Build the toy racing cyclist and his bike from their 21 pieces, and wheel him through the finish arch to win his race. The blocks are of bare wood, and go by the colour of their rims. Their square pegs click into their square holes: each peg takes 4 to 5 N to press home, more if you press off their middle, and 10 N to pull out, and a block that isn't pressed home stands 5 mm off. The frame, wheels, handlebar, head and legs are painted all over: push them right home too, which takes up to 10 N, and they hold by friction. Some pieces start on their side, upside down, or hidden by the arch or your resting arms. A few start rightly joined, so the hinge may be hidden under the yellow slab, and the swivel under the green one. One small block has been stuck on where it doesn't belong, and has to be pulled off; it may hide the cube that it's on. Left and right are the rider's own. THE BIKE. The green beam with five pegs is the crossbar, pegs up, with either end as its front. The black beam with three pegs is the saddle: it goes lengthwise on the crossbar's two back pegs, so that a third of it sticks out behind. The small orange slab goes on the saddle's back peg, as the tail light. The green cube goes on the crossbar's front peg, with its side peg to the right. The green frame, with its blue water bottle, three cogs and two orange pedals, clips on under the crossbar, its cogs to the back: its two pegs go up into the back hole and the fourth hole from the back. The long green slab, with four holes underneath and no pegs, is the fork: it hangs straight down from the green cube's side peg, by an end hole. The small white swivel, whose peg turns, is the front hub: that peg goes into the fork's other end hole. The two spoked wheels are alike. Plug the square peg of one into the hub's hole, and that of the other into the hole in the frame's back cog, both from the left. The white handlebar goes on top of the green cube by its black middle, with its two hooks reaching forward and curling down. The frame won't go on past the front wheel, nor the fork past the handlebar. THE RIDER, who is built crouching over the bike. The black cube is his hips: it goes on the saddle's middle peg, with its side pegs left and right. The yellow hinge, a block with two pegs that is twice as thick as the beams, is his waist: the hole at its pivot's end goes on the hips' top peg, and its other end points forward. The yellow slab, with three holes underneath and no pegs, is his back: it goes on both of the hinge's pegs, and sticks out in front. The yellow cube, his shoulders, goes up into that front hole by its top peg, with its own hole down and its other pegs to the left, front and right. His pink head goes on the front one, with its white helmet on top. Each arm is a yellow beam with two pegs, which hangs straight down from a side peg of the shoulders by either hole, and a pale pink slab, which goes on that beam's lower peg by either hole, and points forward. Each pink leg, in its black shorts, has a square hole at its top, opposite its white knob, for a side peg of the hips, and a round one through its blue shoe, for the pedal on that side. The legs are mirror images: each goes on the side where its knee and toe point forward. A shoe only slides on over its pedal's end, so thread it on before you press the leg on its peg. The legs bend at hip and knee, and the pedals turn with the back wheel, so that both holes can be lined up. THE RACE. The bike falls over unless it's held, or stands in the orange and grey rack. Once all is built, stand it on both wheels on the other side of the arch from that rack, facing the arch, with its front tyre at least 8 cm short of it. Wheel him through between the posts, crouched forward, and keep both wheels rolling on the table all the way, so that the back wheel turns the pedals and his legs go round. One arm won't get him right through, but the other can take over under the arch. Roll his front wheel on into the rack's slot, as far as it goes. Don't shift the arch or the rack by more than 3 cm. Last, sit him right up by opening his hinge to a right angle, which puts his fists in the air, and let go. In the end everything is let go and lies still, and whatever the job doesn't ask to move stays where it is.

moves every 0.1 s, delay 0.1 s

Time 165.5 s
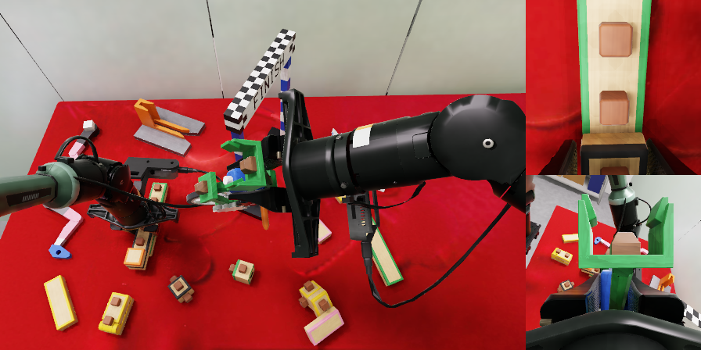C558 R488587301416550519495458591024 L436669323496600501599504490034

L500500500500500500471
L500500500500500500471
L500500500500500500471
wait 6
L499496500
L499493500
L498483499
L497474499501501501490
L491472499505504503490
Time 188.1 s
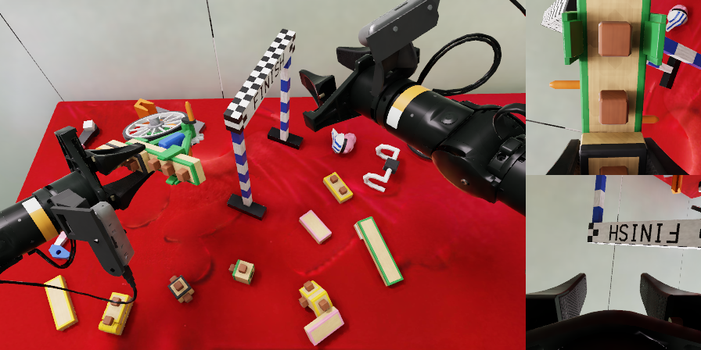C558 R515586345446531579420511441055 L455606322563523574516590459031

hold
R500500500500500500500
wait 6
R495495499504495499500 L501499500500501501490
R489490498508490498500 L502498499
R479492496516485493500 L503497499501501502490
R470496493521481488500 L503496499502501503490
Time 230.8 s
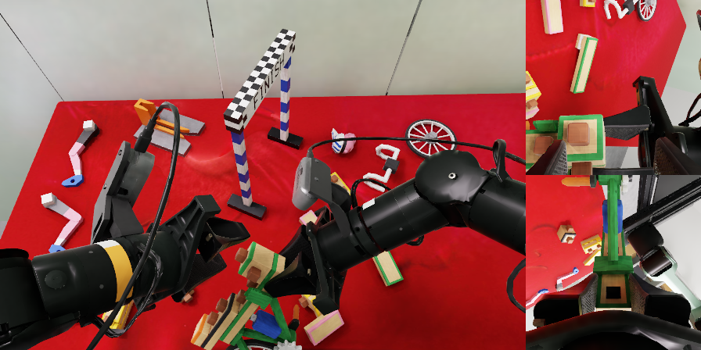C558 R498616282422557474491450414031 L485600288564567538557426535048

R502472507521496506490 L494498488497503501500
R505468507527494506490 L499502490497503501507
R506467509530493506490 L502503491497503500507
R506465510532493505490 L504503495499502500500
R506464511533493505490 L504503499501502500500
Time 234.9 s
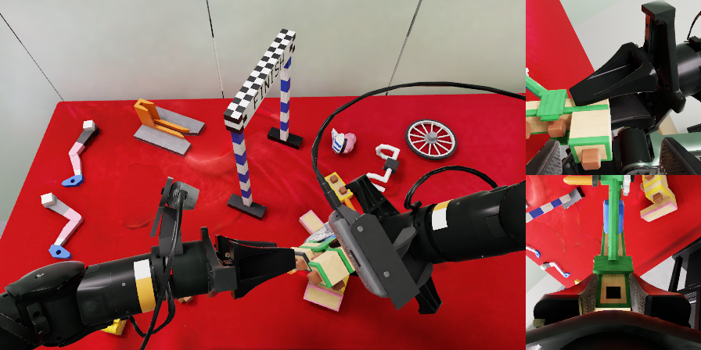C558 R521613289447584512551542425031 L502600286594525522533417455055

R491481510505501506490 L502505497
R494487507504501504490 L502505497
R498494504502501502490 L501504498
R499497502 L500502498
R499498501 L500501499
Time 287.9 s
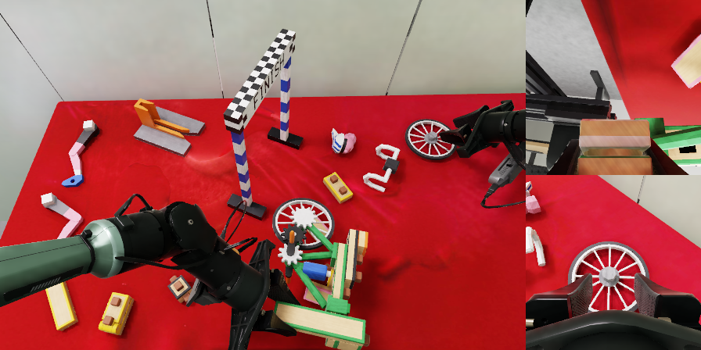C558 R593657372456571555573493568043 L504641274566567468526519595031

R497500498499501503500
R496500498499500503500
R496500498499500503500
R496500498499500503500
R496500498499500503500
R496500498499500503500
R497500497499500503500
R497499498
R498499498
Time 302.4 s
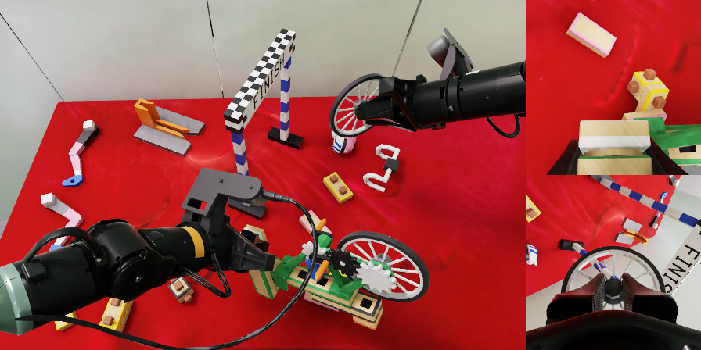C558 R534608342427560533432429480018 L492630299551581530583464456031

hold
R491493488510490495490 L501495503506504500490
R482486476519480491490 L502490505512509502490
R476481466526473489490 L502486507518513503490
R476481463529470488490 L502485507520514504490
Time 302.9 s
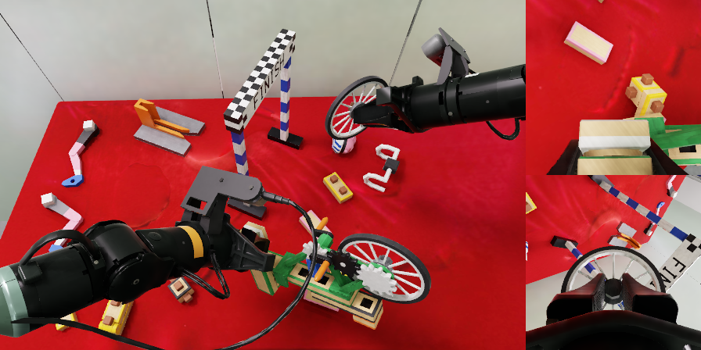C558 R530604336426559532433439457018 L493627301552578534580469448031

R478484461529470488490 L503484506521514503490
R479485460529470488490 L503483505520514503490
R480486459529470488490 L503482505520514504490
R482487458530470489490 L504481504521514504490
R484489457530470489490 L504482503521514503490
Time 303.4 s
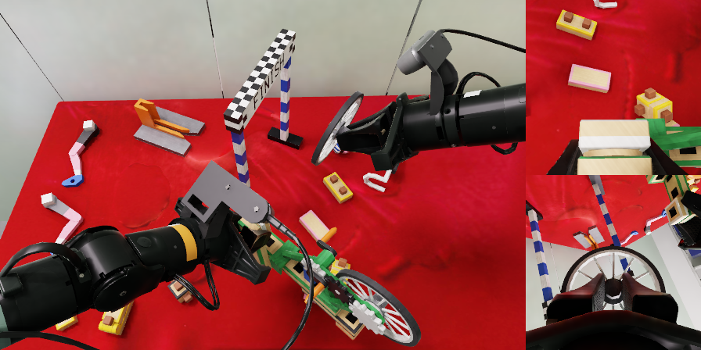C558 R522597322423558526451472417018 L494621302556571543570488429031

R486490457531470489490 L504482503521513503490
R488491457531470490490 L504483503521513504490
R489492457531471491490 L504485503520512504490
R491494459529472492490 L503487504521512505490
R493496461528474492490 L503489504522511505490
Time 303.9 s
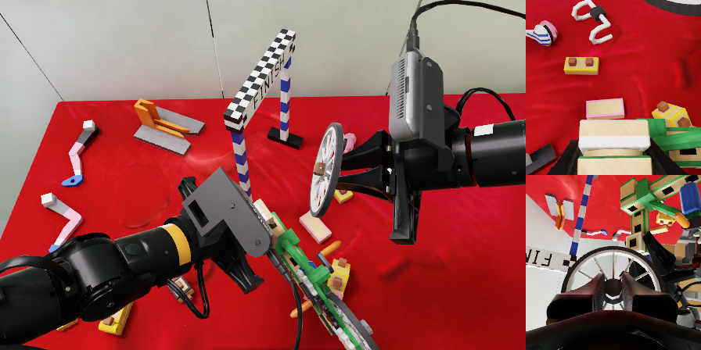C558 R517592304420557519490519402018 L495615303561561551555514418031

R495498467524478494490 L502489504522511505490
R497499473520482495490 L502488504522510505490
R498501482513488496490 L502487504522510506490
R499501489507493497490 L501487504522509506490
R500502495503496498490 L501488504523508506490
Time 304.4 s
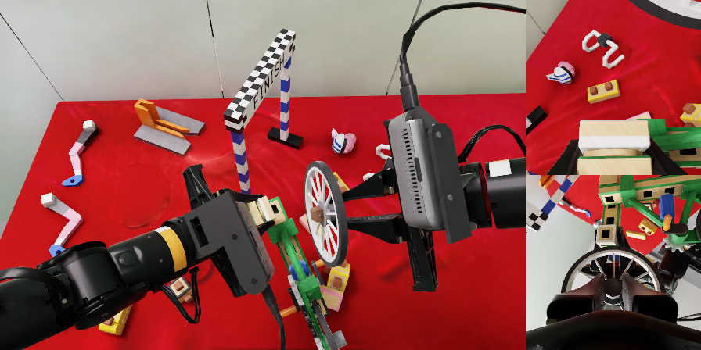C558 R515590292419556515517547414018 L496611304565550557539542418031

R500503498 L501488503523508506490
R500503499 L500488503522507505490
R500503499 L500488503522507505490
R500503499 L501487501522507505490
R500503499 L502487500523508506490
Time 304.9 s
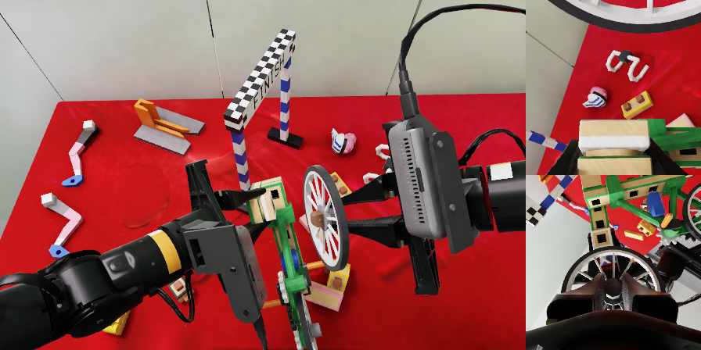C558 R515590291419557514520549415018 L497607304569539561524568430031

R500503499 L502488499523508507490
R500503499 L503488497523509507490
R500502499 L503489496522509507490
R500502500 L503489495521508506490
R500502500 L503491495519507506490
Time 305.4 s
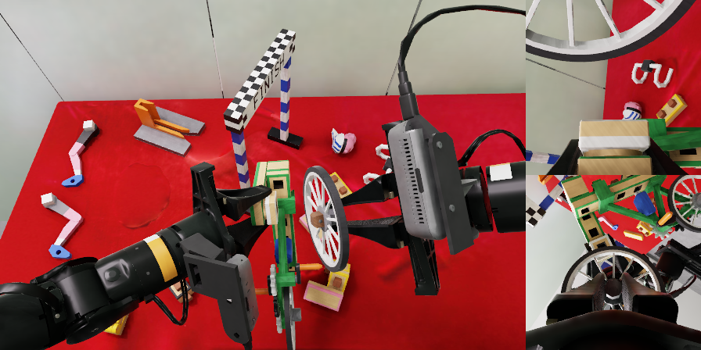C558 R515590291419557514520549415018 L498603302574527561507588453031

R500502500 L503492496516506505490
L502494498512504503490
R500502500 L502495498509503502490
L501496500506502501490
L500497501504501501490
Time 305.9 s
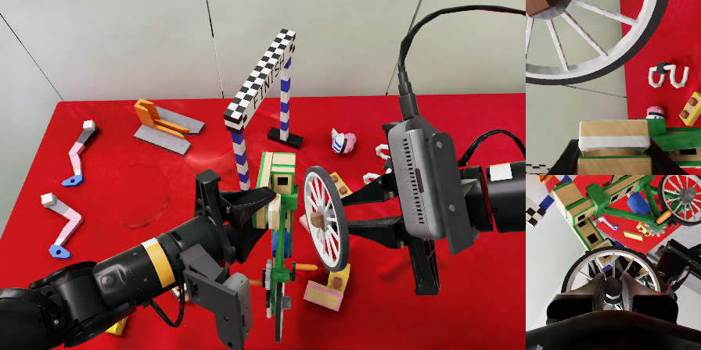C558 R515590291419557514520549415018 L499602300577522560501593465031

L500497501
L500497501
L500498502
L499498502
L499498502
L499498502
L500498502
L500499502
L500499502
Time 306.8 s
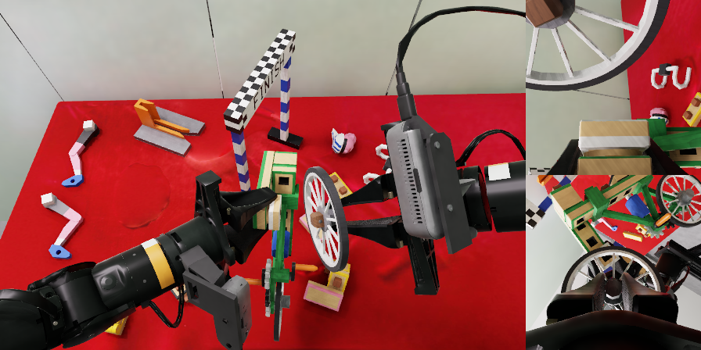C558 R515591291419557514520549415018 L499602300577521560500594466031

L500499502
L500499502
L500499502
L500499502
L500499502
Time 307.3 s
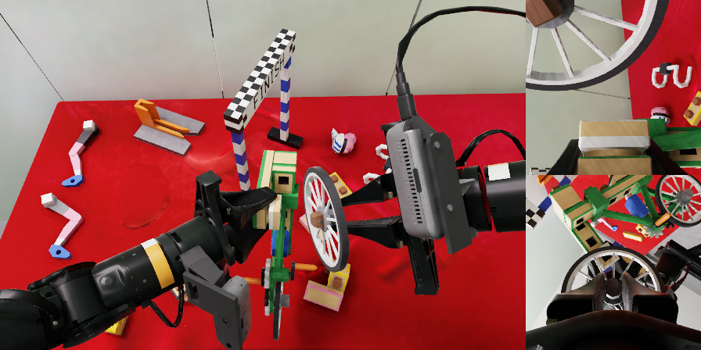C558 R515591291419557514520549415018 L499602300577521560500594467031

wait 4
L499500502499499500490
L498501502498498501490
L496505501496496504490
L494507500494495506490
L496509491493499510490
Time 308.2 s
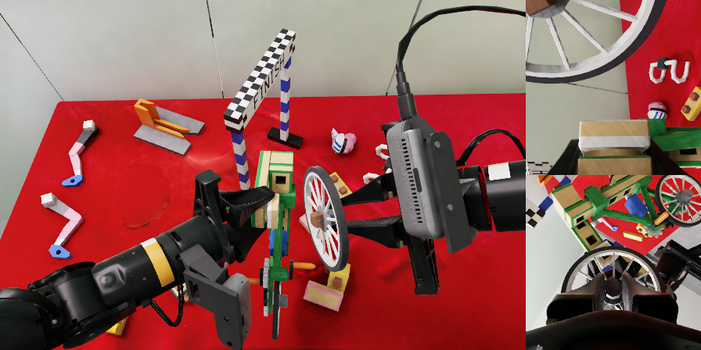C558 R515591292419557514520549415018 L498603301575524562499594465031

L499510482493503513490
L500511476494508515490
L499511473495510517490
R496503503499502501490 L491510486493505515490
R493507506497504501490 L483509499491500513490
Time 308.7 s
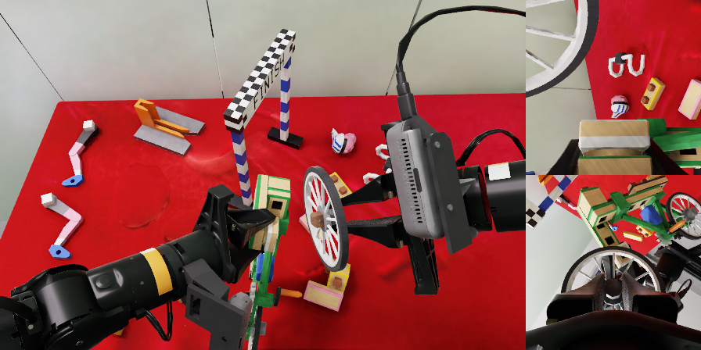C558 R515591291419557514520549415018 L497607294572542555480588458031

R484519514494509502490 L477507510487494507490
R478530521491514504490 L474504516484490503490
R476536522490517503490 L478500514482489498490
R478537520490518503490 L482497510481490495490
R481528515493515502490 L488495505483493494490
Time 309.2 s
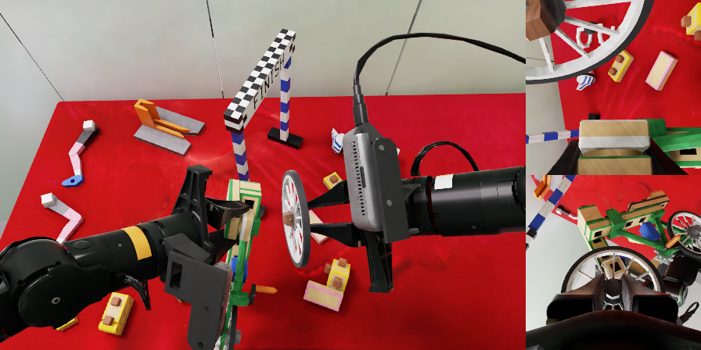C558 R506602296420558518508540409018 L488608300563557553484576437031

R484520511495512501490 L492494501485496494490
R484510508497508501490 L496494498490499495490
R484504506498506501490 L499496496493500497490
R489501505499504500490 L500498495495501498490
R492498505 L500499494496501499490
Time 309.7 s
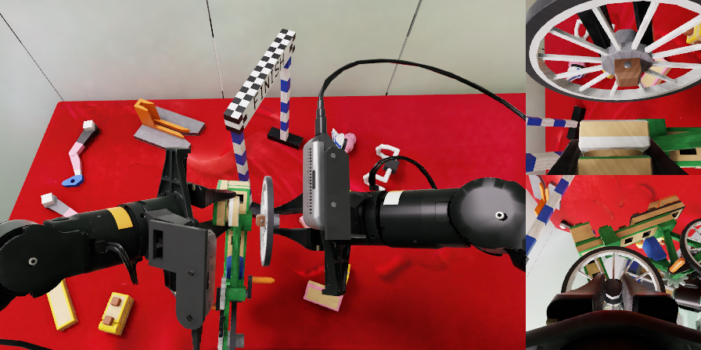C558 R499607297422559522499534406018 L485606302564558550493570429031

R497497505 L501500494497501499490
R499498505 L501500494497502500490
R500498505 L501501494497502500490
R501498505 L501501494497502500490
R501498504 L501501494
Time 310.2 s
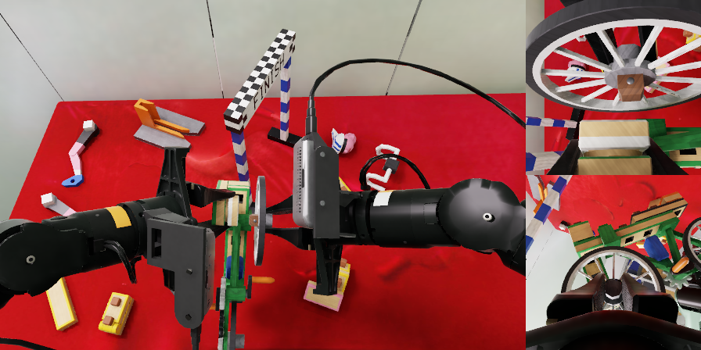C558 R498607298422559522499534406018 L485606302564558550493569428031

R501498504 L501501495
R501498504 L501501495
R501498504 L501501494
R501498504 L501501494
R501498504 L501501494497501500490
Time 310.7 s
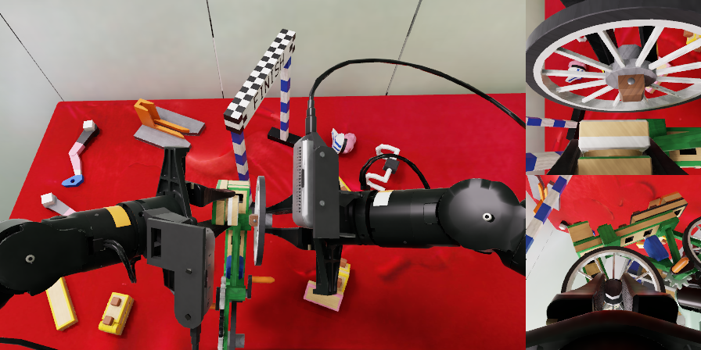C558 R498607298422559522499534406018 L485606302564558550493569428031

R501498504 L501501494497501500490
R501498504 L501501495497501500490
R501498504 L500501495
R501498503 L500501495
R501499502 L500501495
R501499501 L500501495
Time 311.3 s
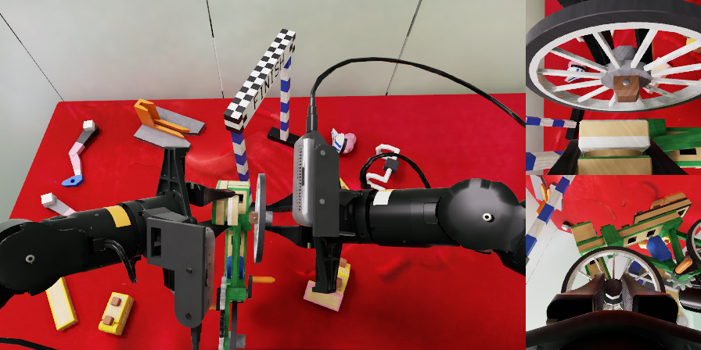C558 R498607298422559524498535406018 L485606302564558550494569428031

R501499501 L500501495
R501499502 L500501495
R501499501 L500501495
R501499501 L501501496
R501499501 L501500497
R501499501
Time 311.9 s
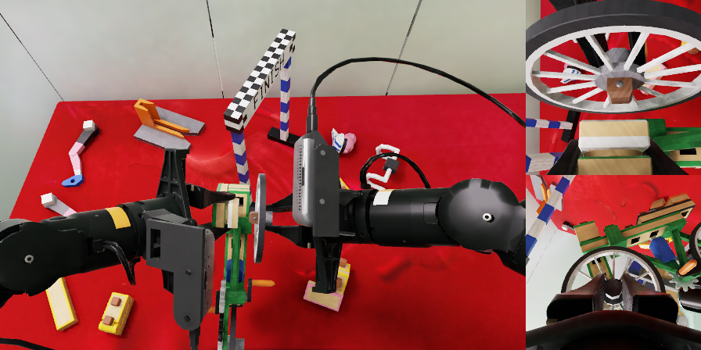C558 R498607298422559524498535406018 L485606301564559549493568427031

R501499501
R501499501
hold
R499497502502501500490
R497496503504501499490 L500500500
R495496503503501499490
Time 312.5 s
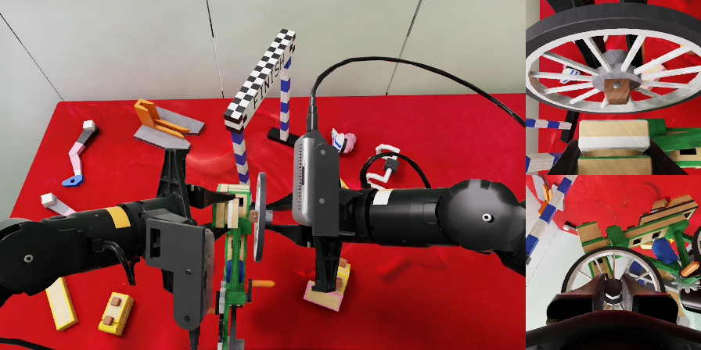C558 R497607299423559525497536407018 L485606301564559548493567427031

R495496502
R494497501
R494499501
R494500501
R495500501
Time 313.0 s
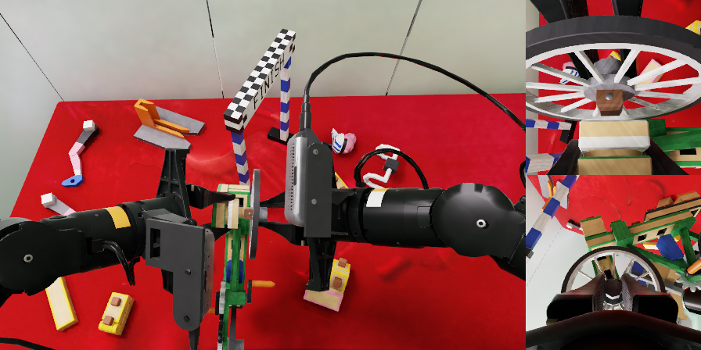C558 R496605299423558527497538408018 L485606301564559548493567426031

R495500501
R495500501
R496501501
R498501501
hold
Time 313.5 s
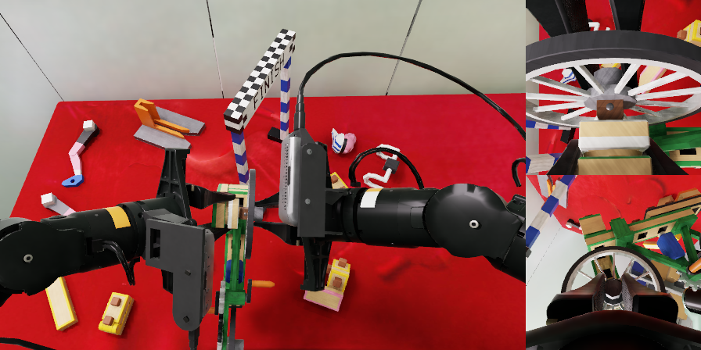C558 R495605299423558527497538408018 L485606301564559548492568427031

hold
hold
hold
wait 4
R498498499501500501490 L501501499
R496498498502500501490 L502501498499501500490
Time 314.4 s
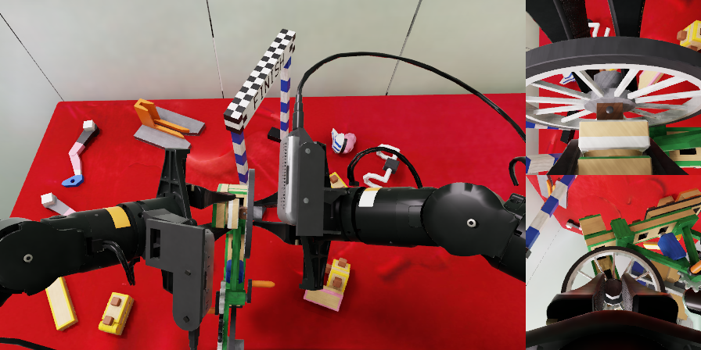C558 R494606299423558527497538408018 L485606300565559548492568427031

R496497498 L502501498
R496497498 L503501497
R493495497500500502490 L504503495498502500490
R489493496500499503490 L506503493498503500490
R485489494500498504490 L509504490497504500490
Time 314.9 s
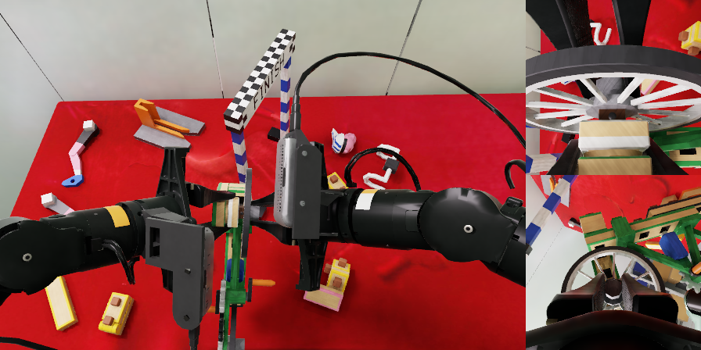C558 R494605300423558528496540408018 L485605301565559548493568427031

R481486492500497505490 L512504486496505499490
R480484491500497505490 L514504484496506499490
R480483489500497506490 L516504482495507499490
R480482488500496506490 L516503481495507499490
R481482488499496506490 L516503481495507499490
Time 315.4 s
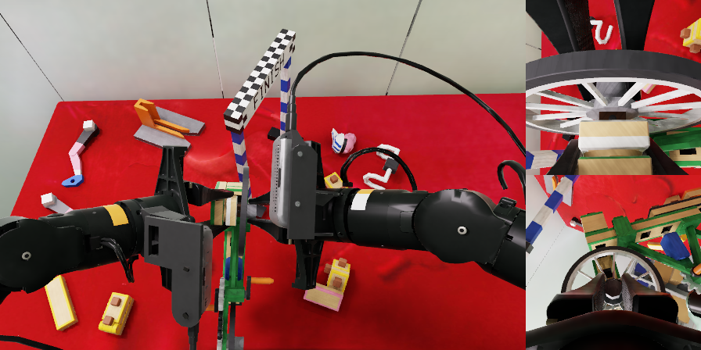C558 R492605299423557529497541409018 L486605301565559548493567426031

R485485490499496505490 L514505483496507500490
R485486489500496504490 L513506483497508501490
R485486490499497505490 L513506484497507501490
R486485492498499505490 L513505486496506500490
R486484493498499506490 L513503486495505499490
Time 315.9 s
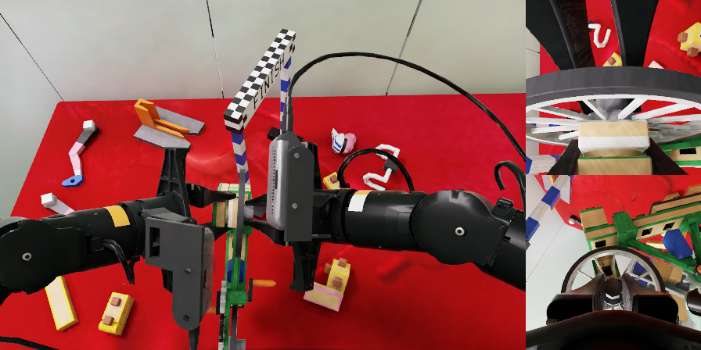C558 R492605299423557529497541409018 L486605301565559548493567426031

R485482493497500507490 L513502487495504498490
R490489495498499504490 L509502491497503499490
R495496497499499502490 L504503495499502500490
R496497498499499501490 L503502496499501500490
R498498498 L502502498500501500490
R498498498 L502502498
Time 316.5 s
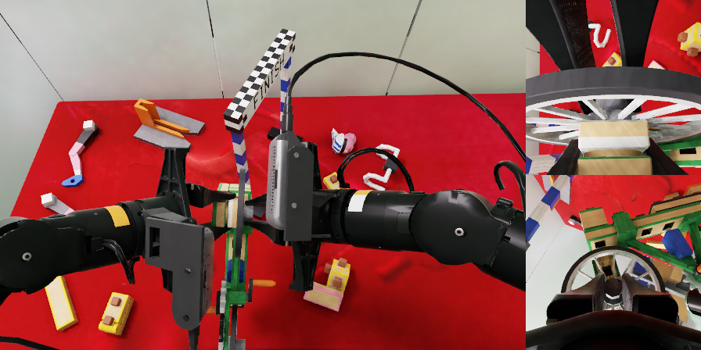C558 R492605299423557529497541409018 L485605301565559548493567426031

R498499498498500501490 L502502498
R498499498 L502502498
R498499498 L502503498
R498499498 L502503497
R498499498 L502503497
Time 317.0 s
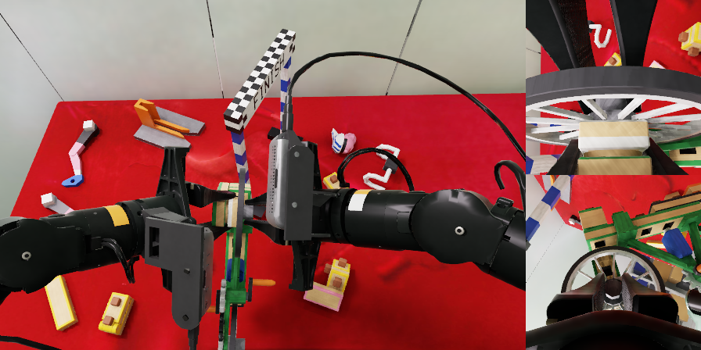C558 R492605300423557529496541409018 L485605301565559548493568427031

R498499498 L502503497
R498499498 L502503497
R498499498 L502503497
R498498498 L502502498
R498498498 L502502498
R500500500500500500490 L500501499499499500490
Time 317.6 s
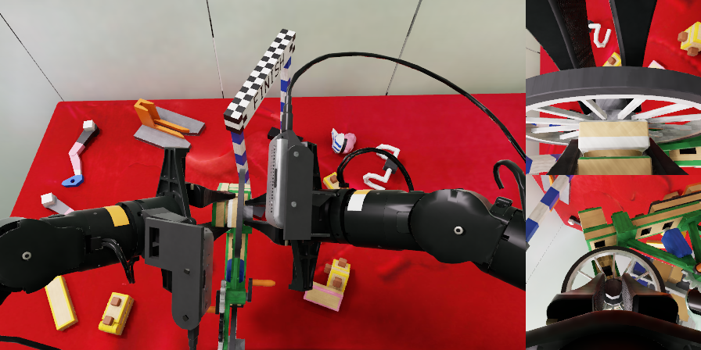C558 R492605299423557528496540409018 L485605301565559548493568427031

R502501501501500499490 L498501501
R502501501 L499501501
R502501501
R502501501
R502501501
R502501500
R502501501
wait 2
R502501501
R502501501
hold
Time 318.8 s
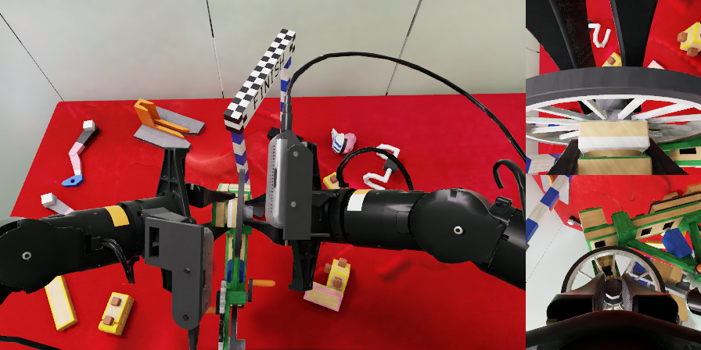C558 R492605299423558528497540409018 L485605301565559548493567426031

hold
hold
R501501500501499499519
R500501500501499500519
R500501499501500500514
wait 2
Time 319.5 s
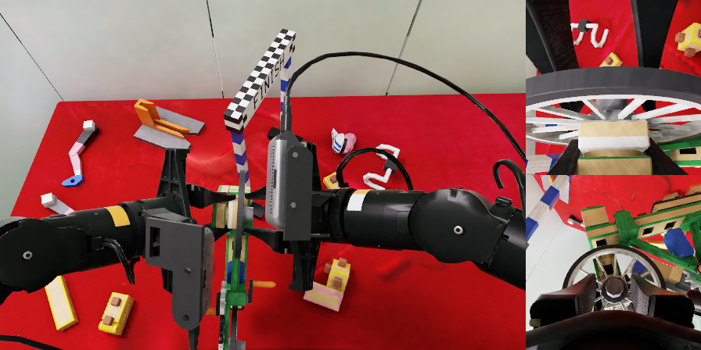C558 R491605299423557528497541409035 L485606300565560547493566426031

R501501500
R504499499
R507497497
R514492494
R521487491
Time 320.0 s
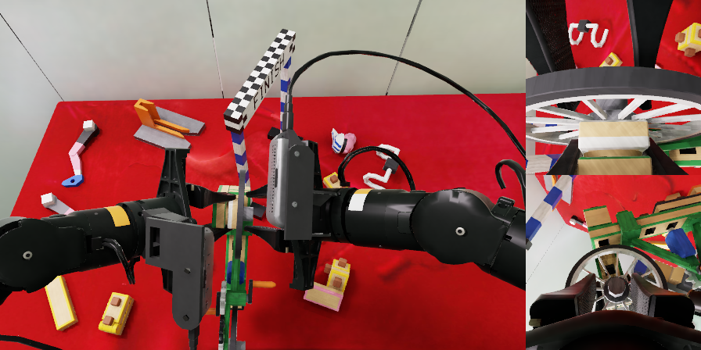C558 R492604300423557529496542409035 L485606300565560547493566426031

R523491494496501499500
R522495498492504498500
R516505510486509497500
R512510521482514497500
R513520534476520496514
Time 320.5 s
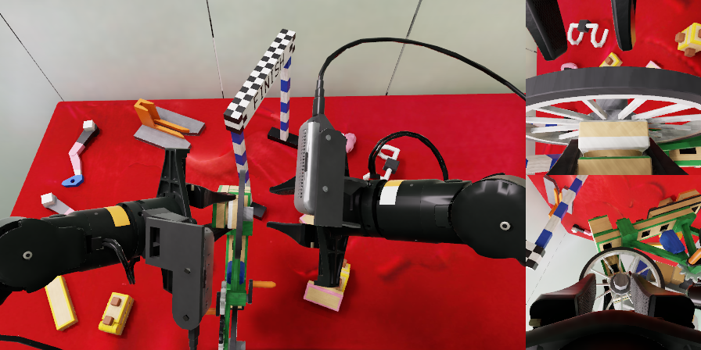C558 R499601300426561529491534406035 L485606300565560547493566426031

R515529542472524495515
R520534545470528495507
R524536546470530495500
R530538545471532495500
R534538544472533494500
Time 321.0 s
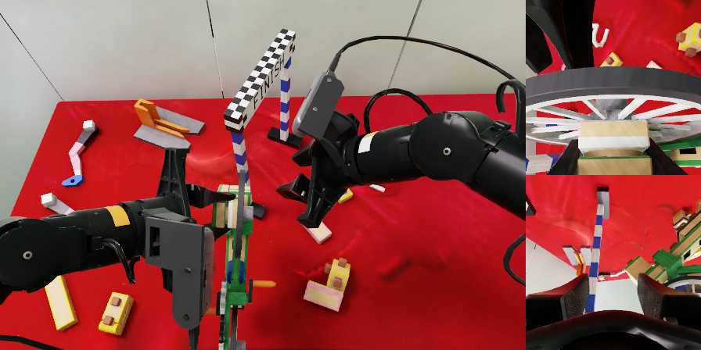C558 R506613319442577527457499410049 L485606301565560547493567426031

R538539541473535494500
R541539539475536494500
R545539536476536493500
R548539534477537493500
R552539531479538492500
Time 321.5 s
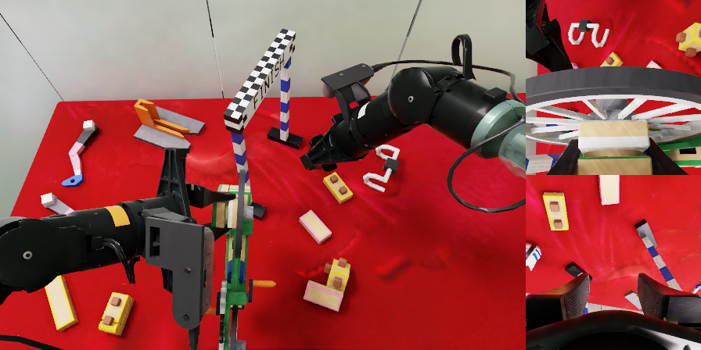C558 R522630339464591520415477452049 L485606301565559547493567426031

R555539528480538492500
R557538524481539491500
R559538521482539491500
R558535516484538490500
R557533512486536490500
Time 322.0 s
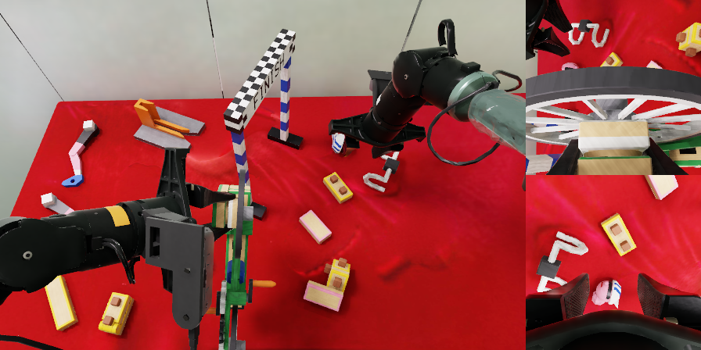C558 R543646351485598510402484509049 L485606301565559547493567426031

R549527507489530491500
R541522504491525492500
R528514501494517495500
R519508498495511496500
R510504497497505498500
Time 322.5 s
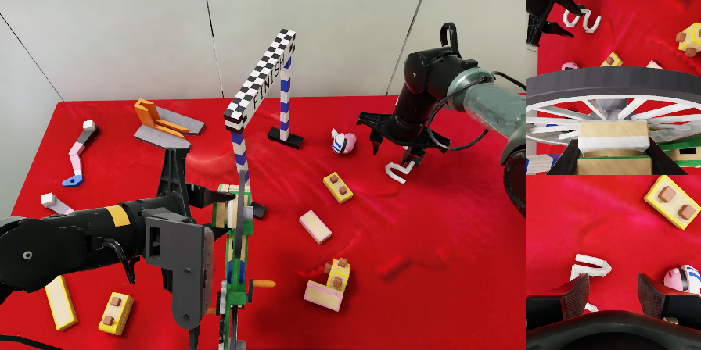C558 R558655355497600504410496542049 L485606301565559547493567426031

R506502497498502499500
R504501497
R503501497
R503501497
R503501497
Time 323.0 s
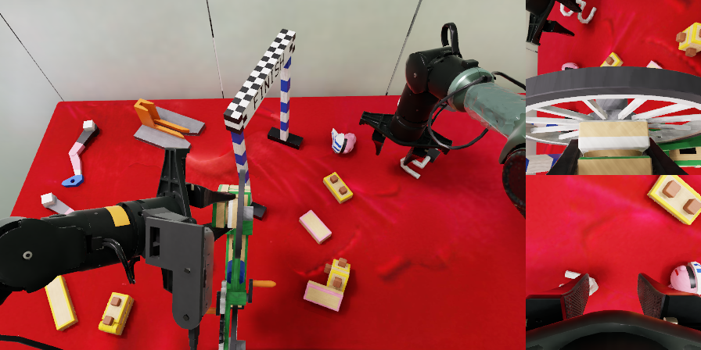C558 R558655355497600503410496543049 L485606301565559547493567426031

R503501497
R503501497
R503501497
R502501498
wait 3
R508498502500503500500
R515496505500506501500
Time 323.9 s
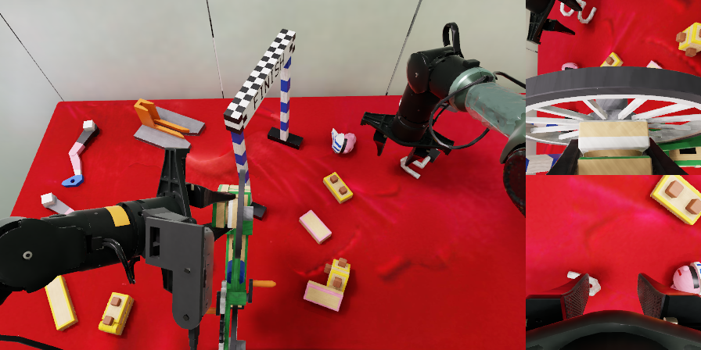C558 R559655355498600502410497544049 L485606301565559547493567426031

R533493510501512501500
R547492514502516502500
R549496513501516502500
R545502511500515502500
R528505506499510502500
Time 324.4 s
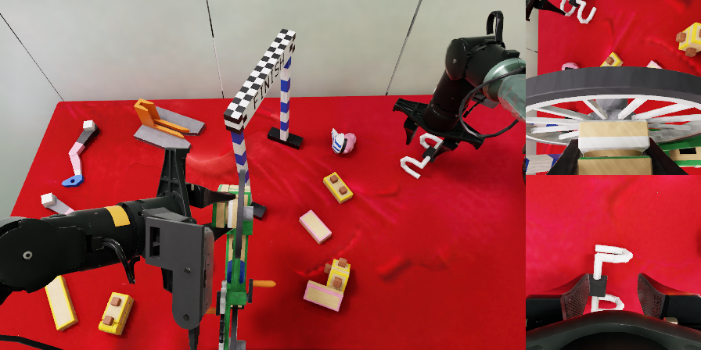C558 R576653359498600504419496559049 L485606301565559547493567426031

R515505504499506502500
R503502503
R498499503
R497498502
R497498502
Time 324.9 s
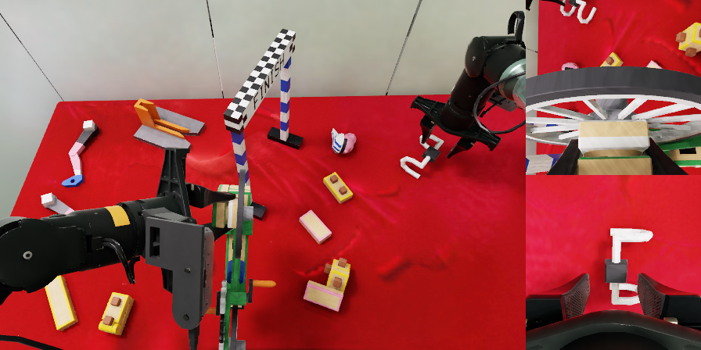C558 R582655361497600502423497564049 L485606301565559547493567426031

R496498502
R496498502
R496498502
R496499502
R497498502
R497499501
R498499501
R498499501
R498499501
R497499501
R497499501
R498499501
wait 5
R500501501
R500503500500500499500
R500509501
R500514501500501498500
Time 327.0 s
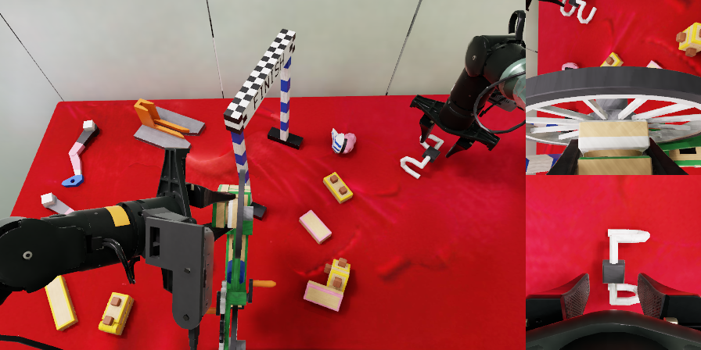C558 R582655361496600502424496565049 L485606301565559547493567426031

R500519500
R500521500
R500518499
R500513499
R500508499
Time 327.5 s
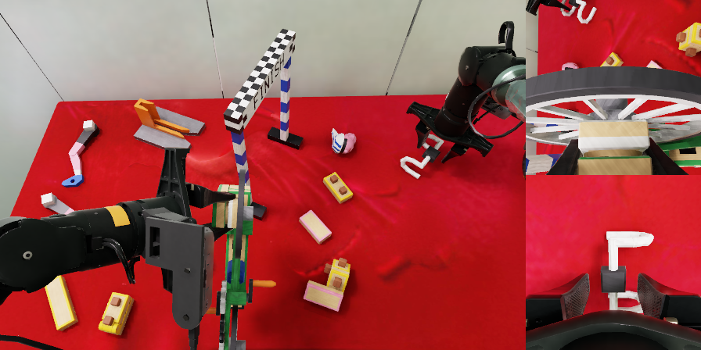C558 R582661361497600502425496566049 L485606301565559547493567426031

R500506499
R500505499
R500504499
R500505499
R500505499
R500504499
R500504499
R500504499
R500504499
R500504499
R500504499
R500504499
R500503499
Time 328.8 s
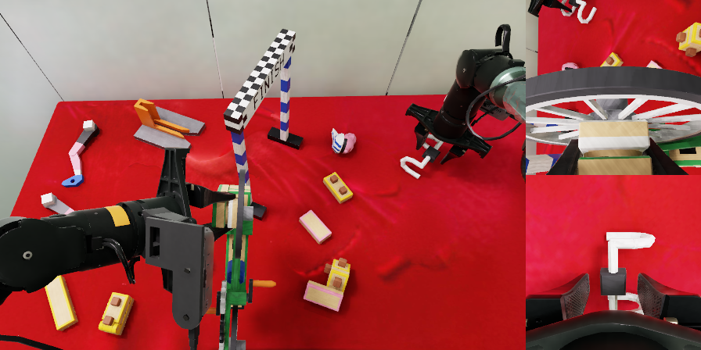C558 R582662361498600502425497566049 L485606301565559547493567426031

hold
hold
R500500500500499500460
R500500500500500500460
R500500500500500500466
